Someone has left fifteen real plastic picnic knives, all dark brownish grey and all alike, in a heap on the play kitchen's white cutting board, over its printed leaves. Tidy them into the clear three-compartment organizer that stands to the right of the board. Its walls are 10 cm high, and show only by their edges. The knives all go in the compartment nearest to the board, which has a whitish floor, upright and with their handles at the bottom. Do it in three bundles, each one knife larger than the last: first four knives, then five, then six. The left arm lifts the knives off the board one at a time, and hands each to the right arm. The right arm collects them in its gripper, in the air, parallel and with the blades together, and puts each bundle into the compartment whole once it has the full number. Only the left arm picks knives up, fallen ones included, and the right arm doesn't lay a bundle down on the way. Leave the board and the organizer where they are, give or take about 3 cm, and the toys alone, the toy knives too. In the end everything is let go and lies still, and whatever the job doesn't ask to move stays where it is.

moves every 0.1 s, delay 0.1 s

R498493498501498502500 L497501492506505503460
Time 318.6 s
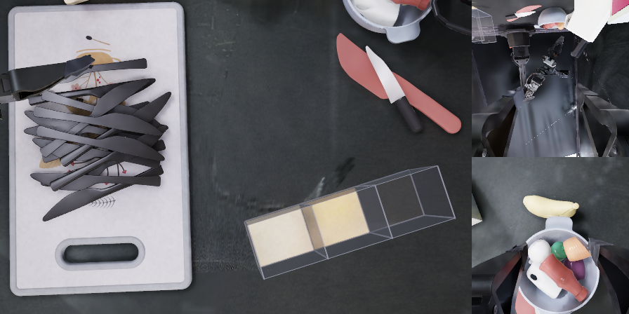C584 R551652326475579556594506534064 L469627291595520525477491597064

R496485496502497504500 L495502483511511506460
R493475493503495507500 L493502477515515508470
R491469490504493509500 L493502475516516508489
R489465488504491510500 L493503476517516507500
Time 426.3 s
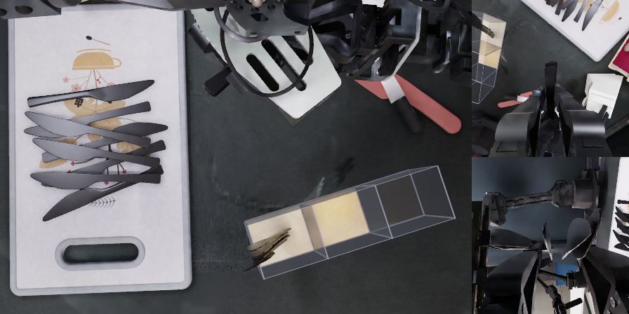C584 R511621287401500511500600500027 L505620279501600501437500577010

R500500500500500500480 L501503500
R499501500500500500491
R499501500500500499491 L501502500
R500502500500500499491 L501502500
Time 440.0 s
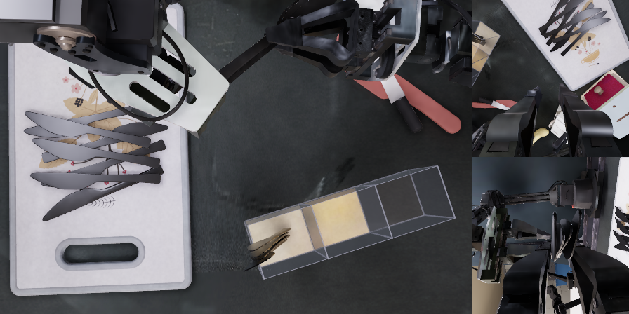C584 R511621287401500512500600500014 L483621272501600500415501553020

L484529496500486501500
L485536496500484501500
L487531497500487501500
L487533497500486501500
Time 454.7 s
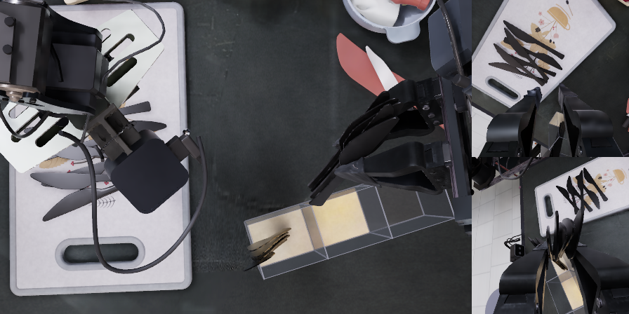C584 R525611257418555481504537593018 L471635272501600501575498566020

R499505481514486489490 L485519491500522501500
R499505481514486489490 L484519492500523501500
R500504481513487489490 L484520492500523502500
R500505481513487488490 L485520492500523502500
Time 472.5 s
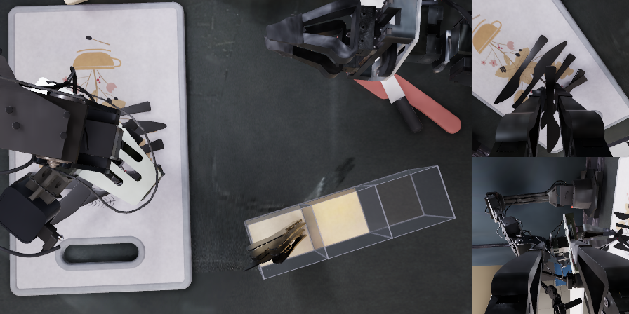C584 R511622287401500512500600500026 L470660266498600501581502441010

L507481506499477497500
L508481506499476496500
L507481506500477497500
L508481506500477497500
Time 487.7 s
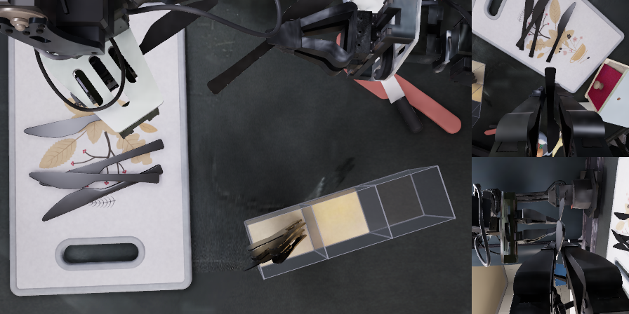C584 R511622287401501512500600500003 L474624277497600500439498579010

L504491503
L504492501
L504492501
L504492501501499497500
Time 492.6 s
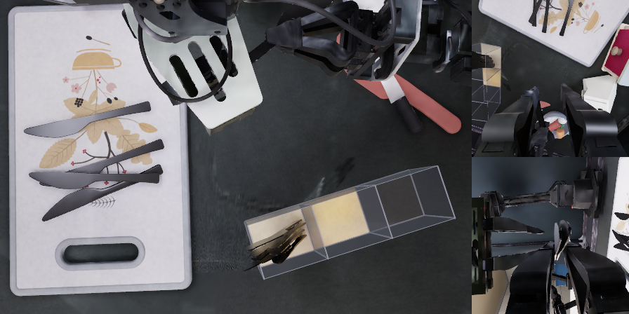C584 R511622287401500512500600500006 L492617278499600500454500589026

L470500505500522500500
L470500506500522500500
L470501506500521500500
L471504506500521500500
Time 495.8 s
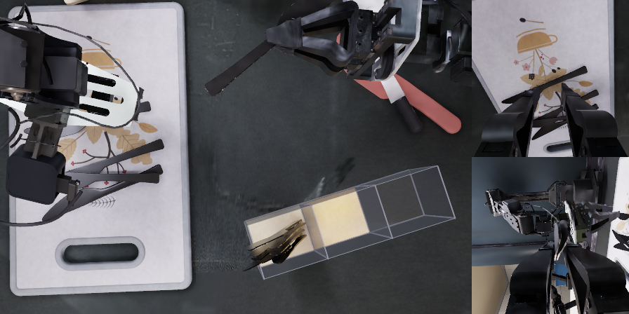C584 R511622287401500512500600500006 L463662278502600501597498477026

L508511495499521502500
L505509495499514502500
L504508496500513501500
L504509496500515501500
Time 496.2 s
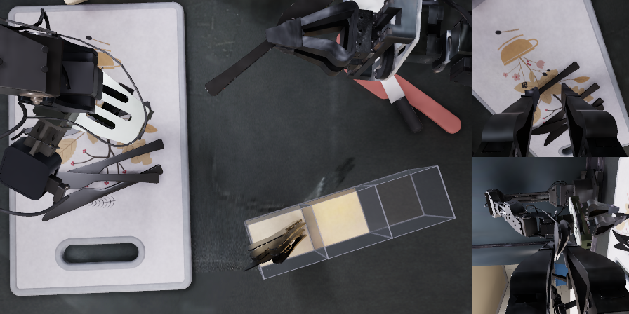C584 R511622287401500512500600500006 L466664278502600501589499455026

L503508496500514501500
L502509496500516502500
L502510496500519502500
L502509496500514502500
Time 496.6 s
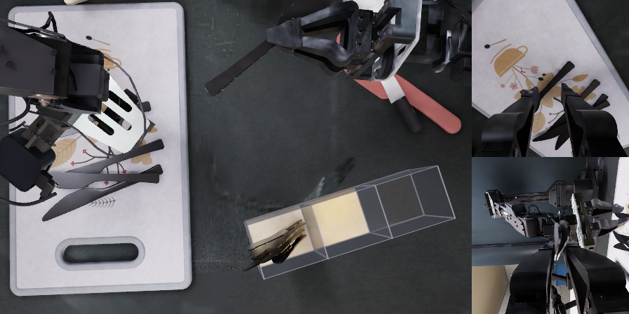C584 R511622287401500512500600500006 L467666278502600501579499438026

L500506496500506501500
L499505496
L498504496
L497504496
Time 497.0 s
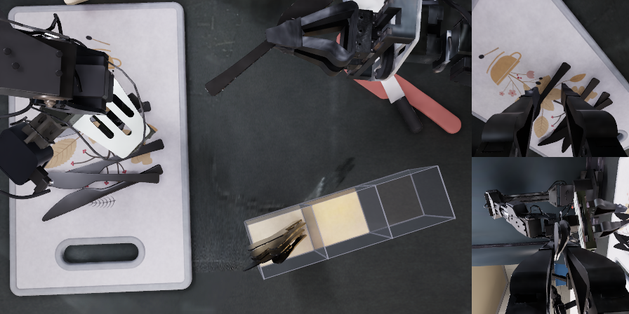C584 R511622287401500512500600500006 L469667278503600501574499432026

L497504496
L497504497
L498503498
L498502499
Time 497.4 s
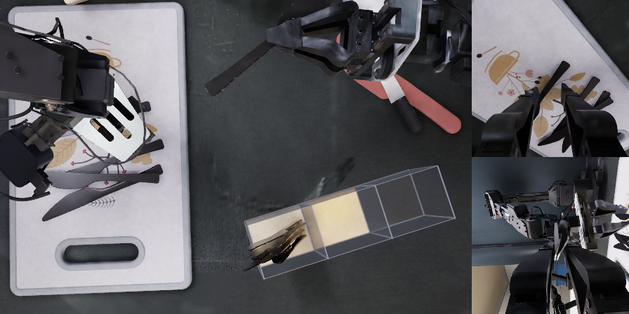C584 R511622287401500512500600500006 L468668277502600501573499432026

L498501499
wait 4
L500503501500509500500
L501505501500517500500
L500507500500521501500
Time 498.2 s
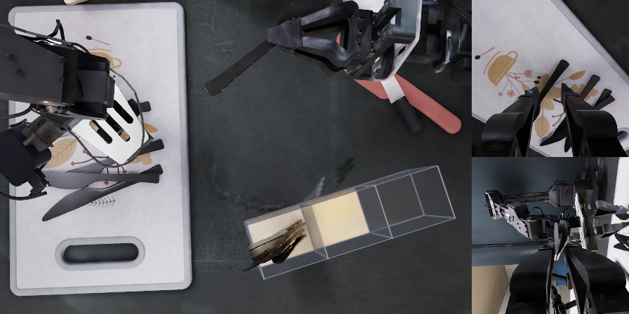C584 R511622287401500512500600500006 L468668277502600501568499427026

L500507501500521501500
L499507501500521500500
L499506502500521500500
L499506502500521501500
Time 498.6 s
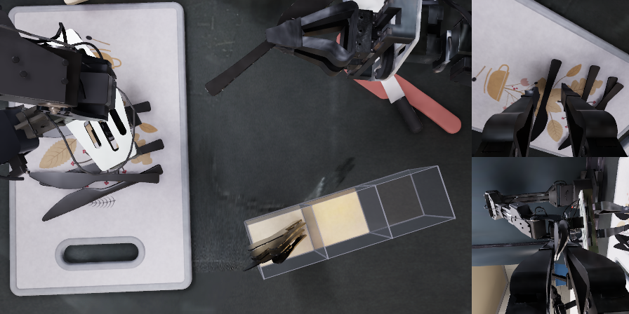C584 R511622287401500512500600500006 L469670276502600500545499411026

L499505502500522501500
L499503503500513500500
L498502504500505500500
L498502504
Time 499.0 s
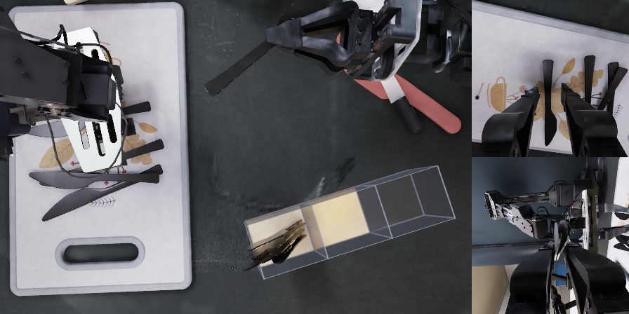C584 R511622287401500512500600500006 L469671276502600500524500403026

L499501504
L500500504
L499501504
L499501504
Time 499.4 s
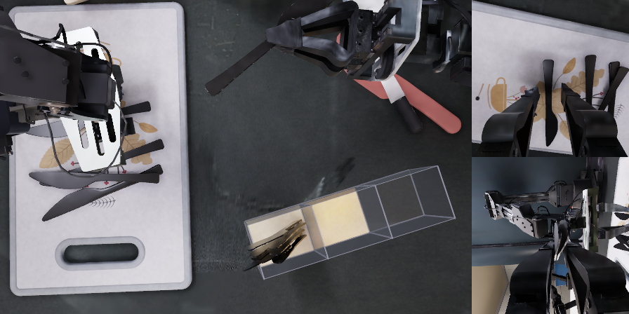C584 R511622287401500512500600500006 L469671276502600500523499403026

L499500502
hold
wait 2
L500505500
L500510500
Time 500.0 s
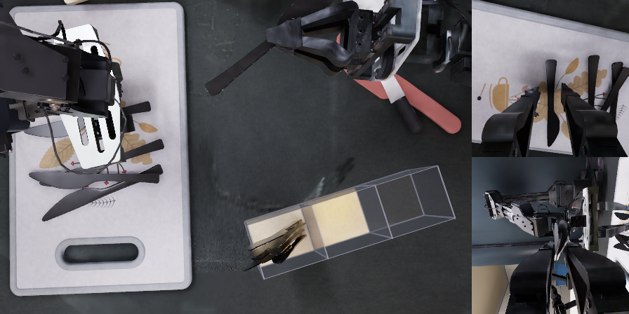C584 R511622287401500512500600500006 L469671277502600500524500403026

L500509500
L500506500
L500503500500499501481
L500502500500499501481
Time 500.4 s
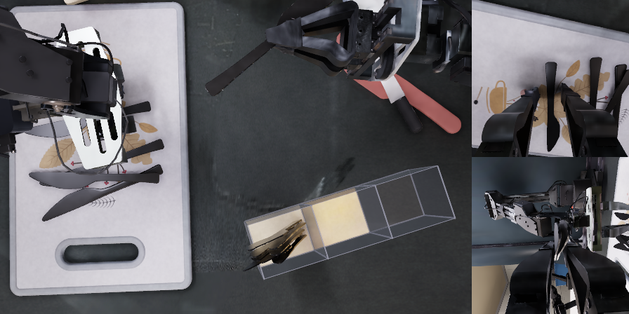C584 R511622287401500512500600500006 L469674277502600500524500403021

L500501500500500500490
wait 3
L500496500
L500492500
L500489500500491501500
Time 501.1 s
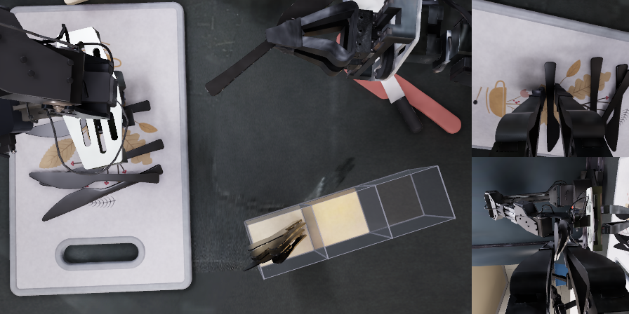C584 R511622287401500512500600500006 L468674277501600500524500403010

L502485500500483500500
L505482500500479498500
L506481500500479497500
L506481500500478497500
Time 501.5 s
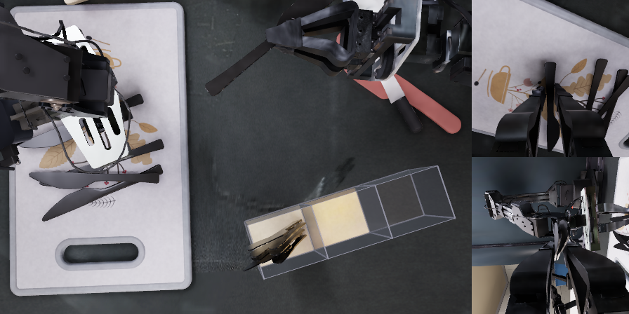C584 R511622287401500512500600500006 L467671277499600500543501410010

L507481500500478498500
L506481500500478498500
L507481500500479498500
L507481501500479497500
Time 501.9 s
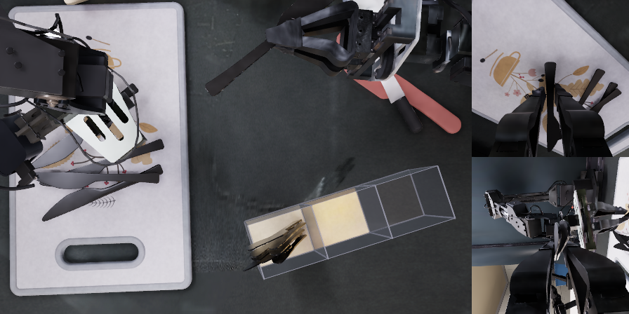C584 R511622287401500512500600500006 L467667277499600500567501426010

L507481501500478497500
L507481501500478497500
L507481502500478498500
L507481503500478498500
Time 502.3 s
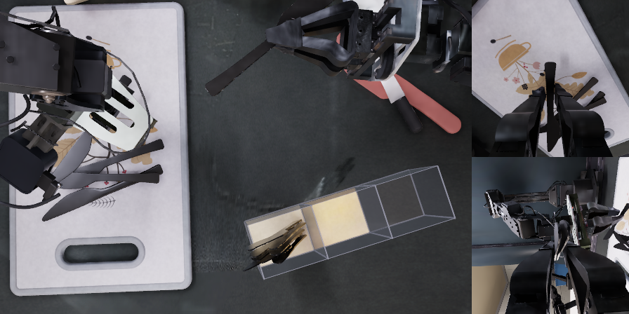C584 R511622287401500512500600500006 L467662278499600500585501447010

L507481503500478497500
L507481503500478497500
L507481503500478497500
L507480504500478497500
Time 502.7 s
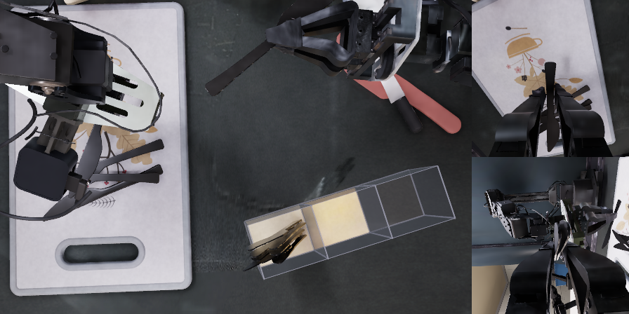C584 R511622287401500512500600500006 L467658279499600500596501473010

L508480503500478497500
L508481503500478497500
L507481503500477497500
L508480504501477497500
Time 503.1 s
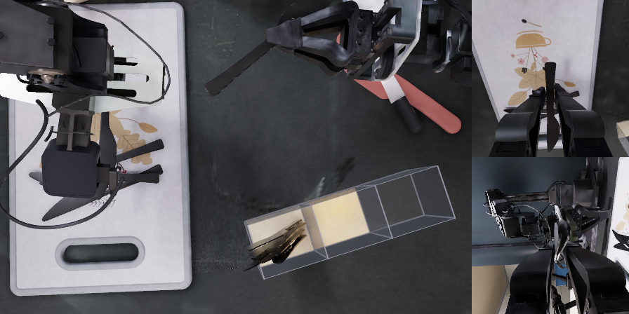C584 R511622287401500512500600500006 L468654280498600500600502502010

L508480503501478497500
L508480503500479497500
L508480503500478497500
L508479503500478497500
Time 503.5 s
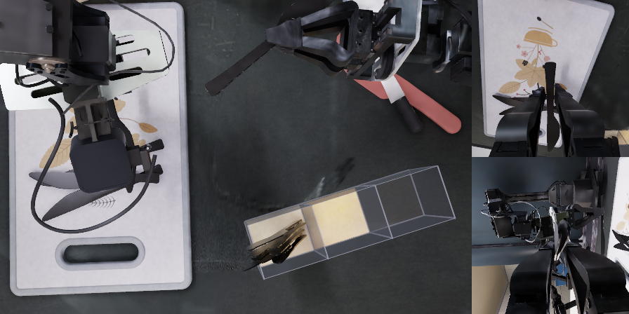C584 R511622287401500512500600500006 L468650281498600501595502530010

L508479502500478497500
L509479501500478496500
L509480501500478496500
L509479501500478496500
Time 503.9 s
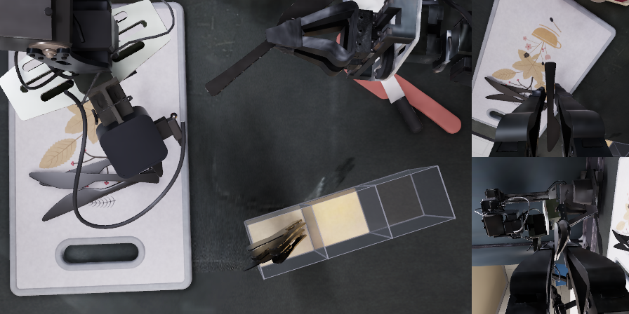C584 R511622287401500512500600500006 L469646282497600501583502555010

L509479501500477496500
L509479500500477496500
L510479499500478496500
L510479499500478497500
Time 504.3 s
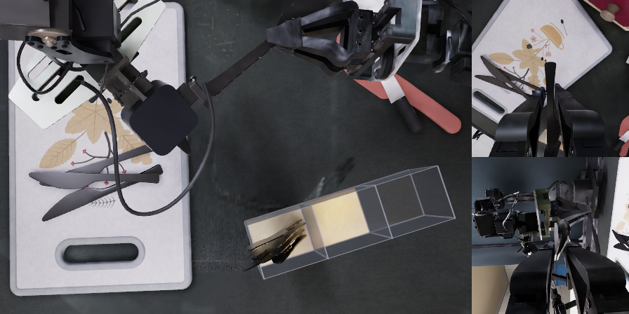C584 R511622287401500512500600500006 L470642282497600501564501577010

L509479499500478497500
L509480499500478497500
L510481499501478497500
L510481499501478497500
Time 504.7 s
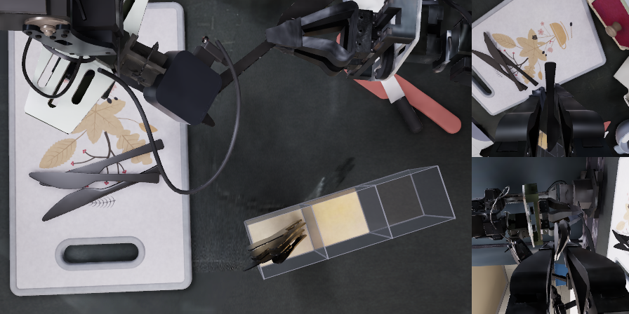C584 R511622287401500512500600500006 L472637282498600501540500592010

L510482498501478497500
L510483498500478497500
L510483497500479497500
L510483497500479497500
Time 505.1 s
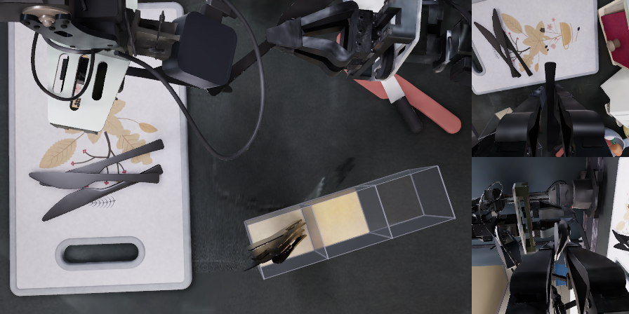C584 R511622287401500512500600500006 L473633281498600501512500599010

L510483497501478498500
L510483496501478498500
L510483495501479497500
L509483495501479497500
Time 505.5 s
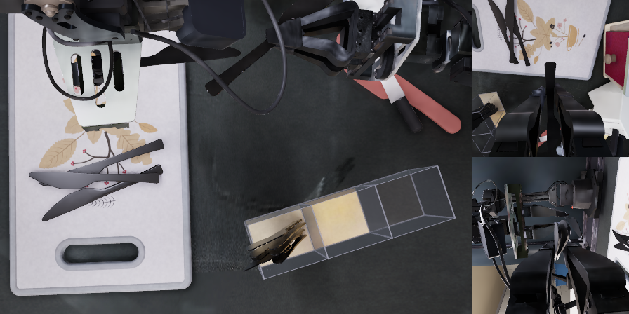C584 R511622287401500512500600500006 L475629281497600500482499598010

L509483495500479497500
L510483494500479497500
L510482494501479497500
L510482494501479497500
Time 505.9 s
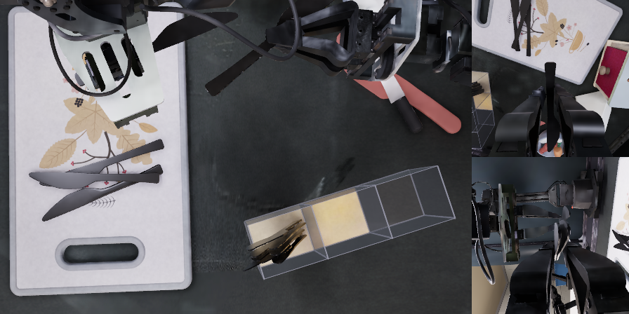C584 R511622287401500512500600500006 L476626280498600500455499589010

L509483494501480498500
L507487495501488498500
L506490496501496497500
L505492497501500497500
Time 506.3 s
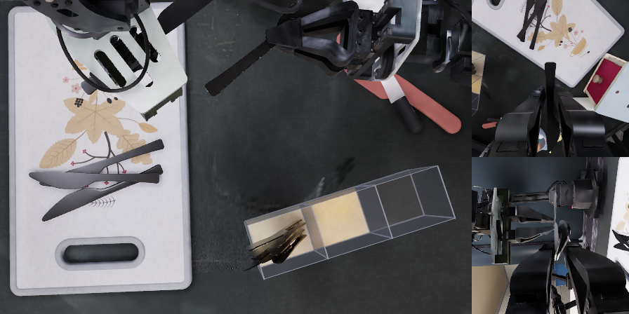C584 R511622287401500512500600500006 L478622279497600500437498577010

L505493497
L505493497500501497500
L505493497500501497500
L504495498
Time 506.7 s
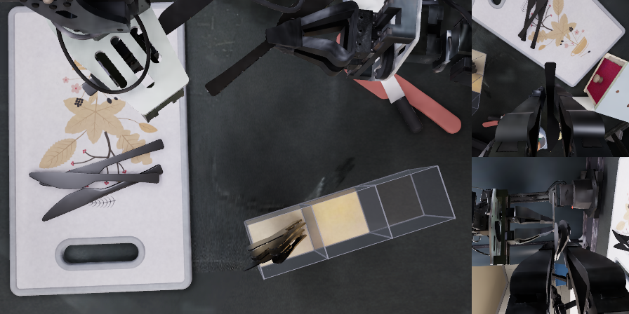C584 R511622287401500512500600500006 L478622279498600500437499577010

L502497499
L501497499
L500498500
L500498500
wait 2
R500500500500500500528 L508499500
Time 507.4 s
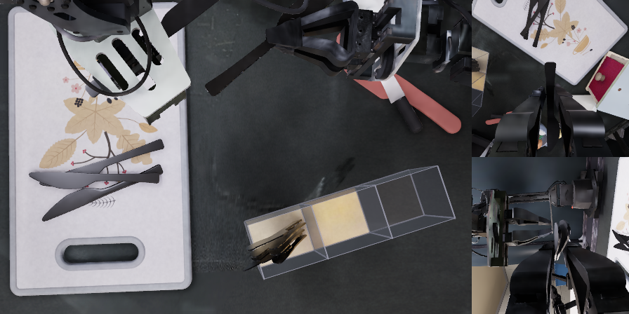C584 R511622287401500512500600500006 L479621279499600500437500578010

R500500500500500500528 L517499500
R500500500500500500521 L528502499
L536503500
L540504500
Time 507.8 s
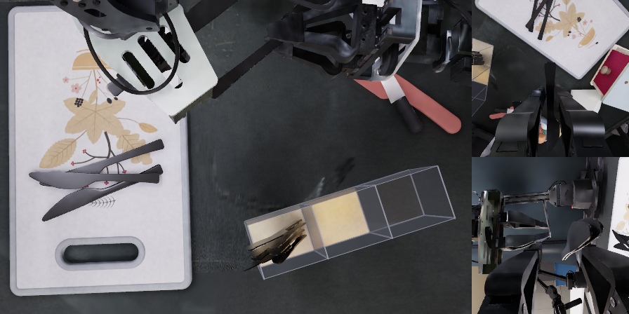C584 R511622287401500512500600500033 L486620279501600500437501578010

L540504500
L536503500
L533502500
L524502500
